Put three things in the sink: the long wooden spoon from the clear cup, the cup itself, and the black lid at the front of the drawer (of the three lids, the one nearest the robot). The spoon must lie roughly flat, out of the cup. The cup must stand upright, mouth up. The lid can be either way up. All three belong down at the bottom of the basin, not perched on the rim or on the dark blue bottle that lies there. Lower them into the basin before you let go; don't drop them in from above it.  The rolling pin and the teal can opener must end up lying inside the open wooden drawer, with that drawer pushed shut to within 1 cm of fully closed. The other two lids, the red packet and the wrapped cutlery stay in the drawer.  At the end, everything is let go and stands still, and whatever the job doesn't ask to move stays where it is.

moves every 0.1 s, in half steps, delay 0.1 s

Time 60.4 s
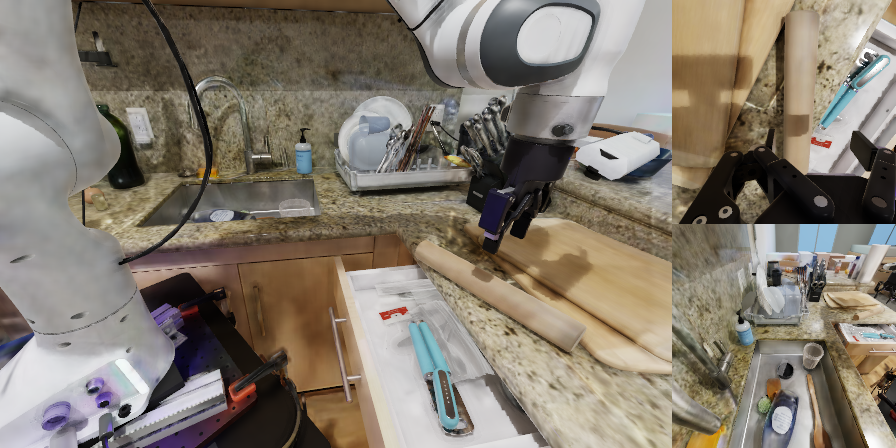C527 R569556345499600503416501446079e460444327

R528512486493498498500
R526514487493498498500
R522516488
R516516491
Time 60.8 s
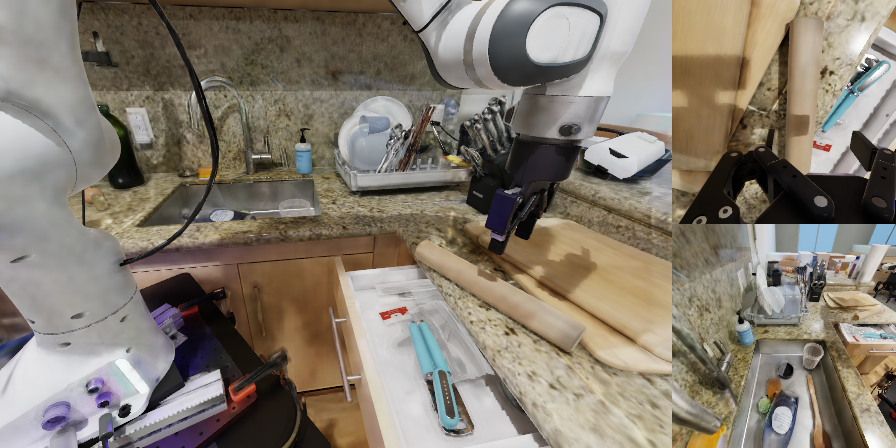C527 R571556344499600501417500444079e462445327

R512512495
R507504496
hold
R500494503
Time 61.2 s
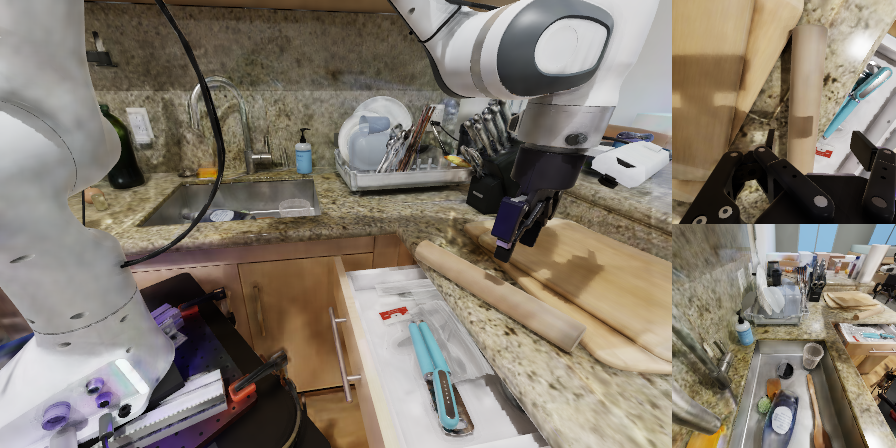C527 R573559343499600500417499444079e464447328

R497496503
R496496504
R496498501
R496498501
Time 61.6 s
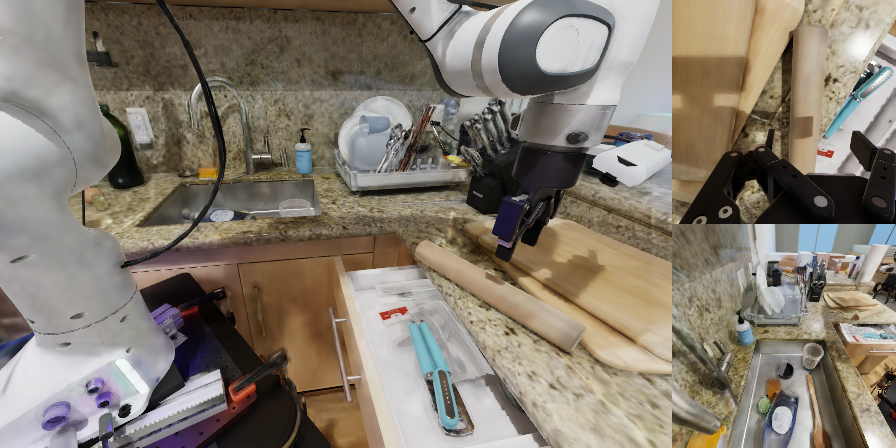C527 R574558343499600500417499445079e464447328

R496498498
R496498498
R496498498
R496498498
R494498500
R494500500
R494500500
hold
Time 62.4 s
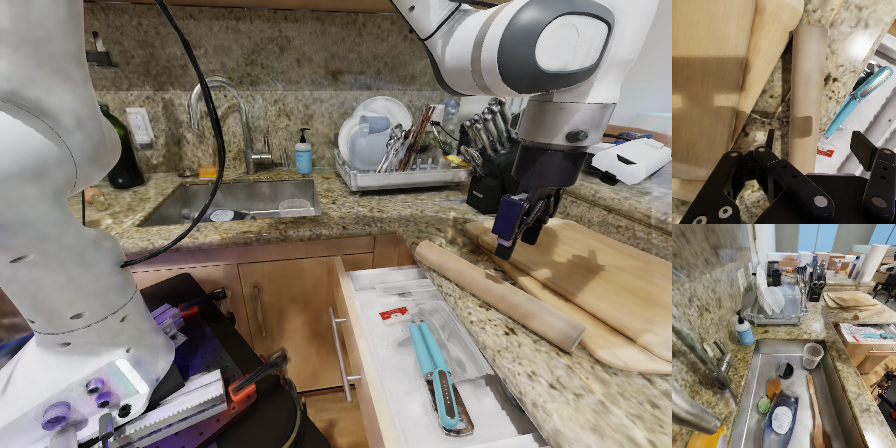C527 R573558343499600500417499445079e464446327

hold
hold
hold
hold
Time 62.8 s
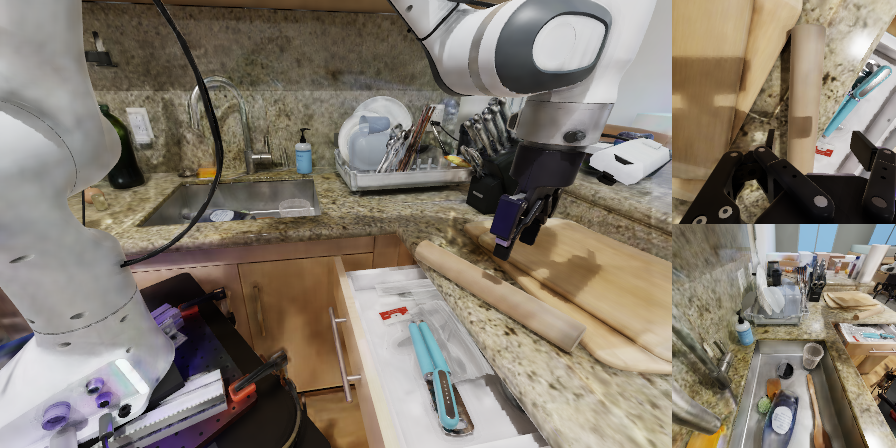C527 R573558343500600500417500445079e463446327

hold
R495518510
R489536518
R480562529500502500493
R475582535500502500493
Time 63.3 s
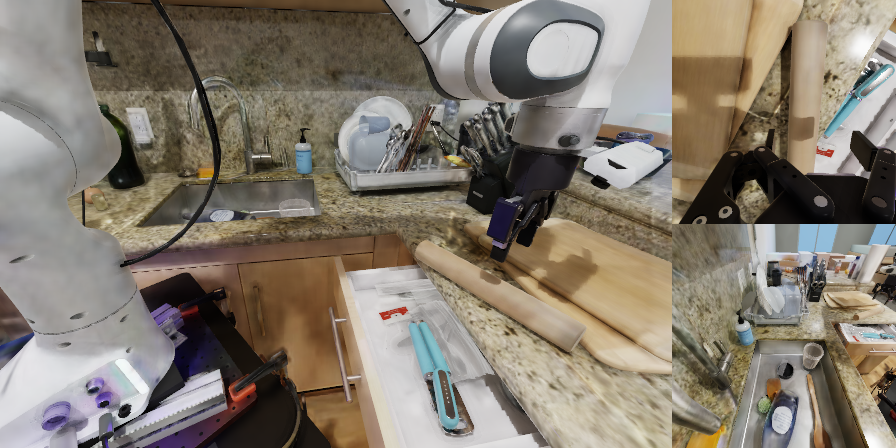C527 R572560344500600500417500445078e463446328

R481596530500502500495
R489600523
R498588513
R505572506
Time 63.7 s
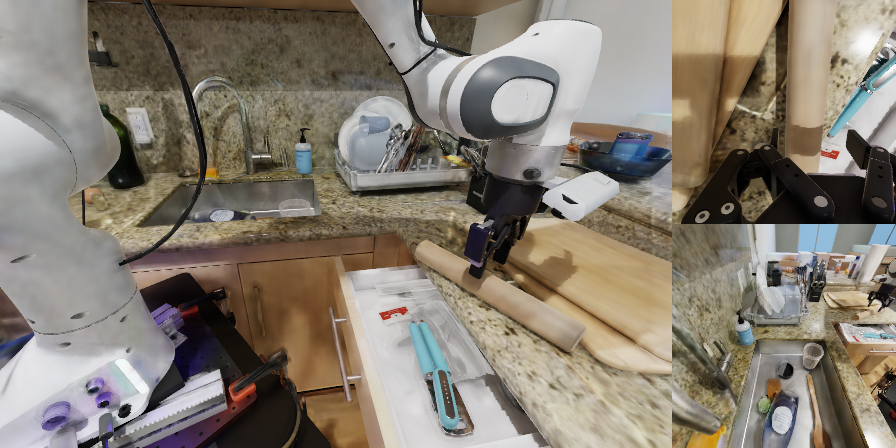C527 R568572348500600501417501445072e465448329

R511556503
R511546503
R511532503
R511522503
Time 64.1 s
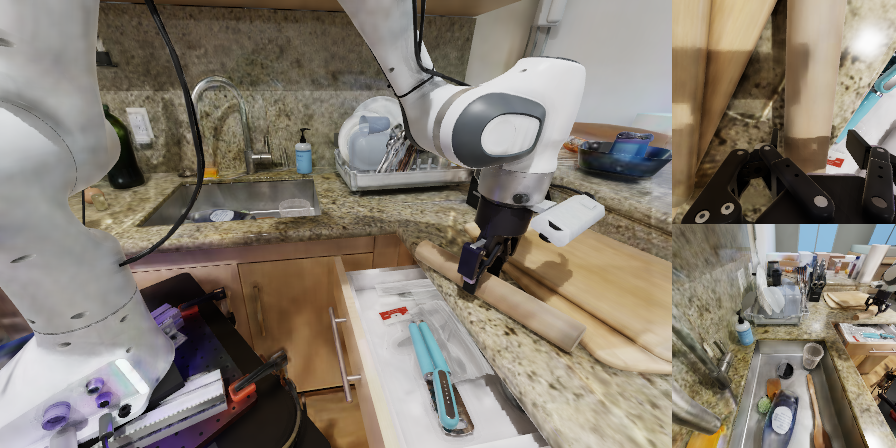C527 R567580349500600501417501445072e469450329

R510514502
R510510502
R510510502
R510510502
R510510502499502501460
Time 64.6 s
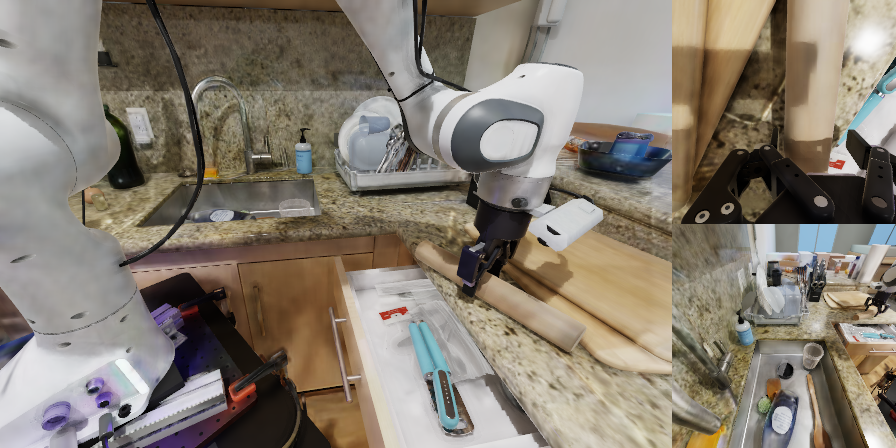C527 R567581349500600501416501445072e469451329

R510508502499502501460
R511506501499502501460
R509502498499500501460
R504500496499500501460
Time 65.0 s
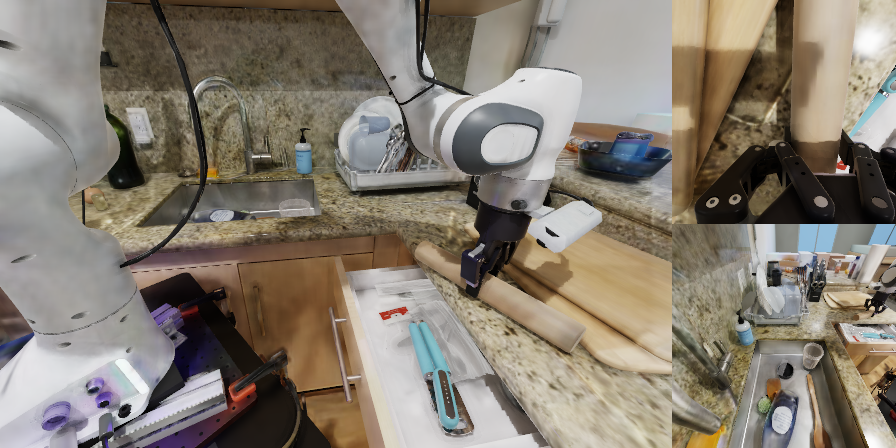C527 R568582349500600501416501446049e470452330

R499500496499500501460
R499500496499500501460
hold
hold
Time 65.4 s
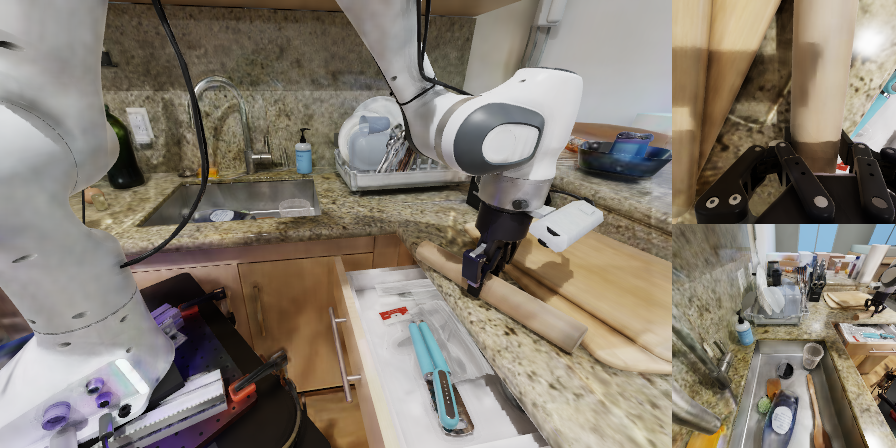C527 R569582349500600500416500446049e471452330

hold
hold
hold
hold
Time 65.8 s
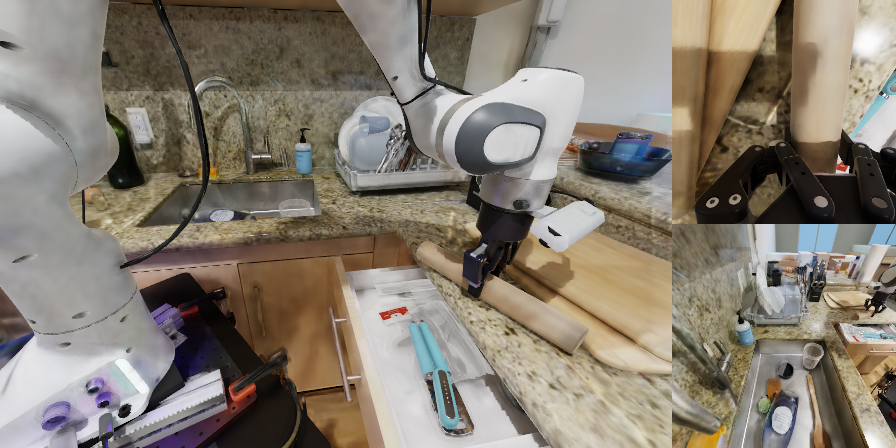C527 R569582349500600500416500446049e470452330

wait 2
R494476500
R490450498
R452422495500512500490
R415396492501524499490
R362406490501542499490
R315430486503554497490
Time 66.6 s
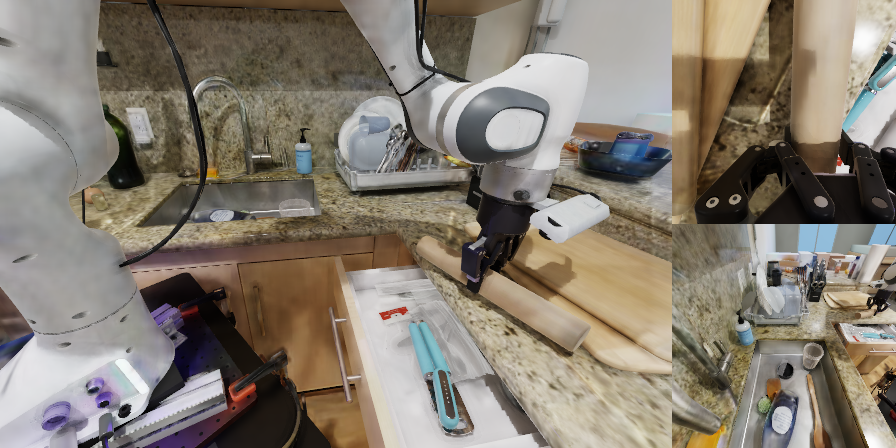C527 R566577347499600499413498451049e466449330

R301482488503556497490
R306524491503554495490
R354568499505538493490
R399598507505526493490
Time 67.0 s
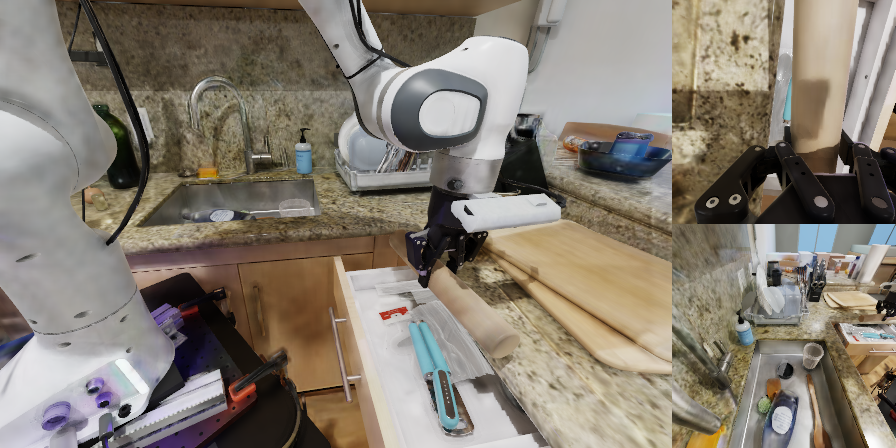C527 R542576345496600498403496475049e453440328

R443612514503516492490
R472618517503510492490
R488602516505506493490
R492582512505504493490
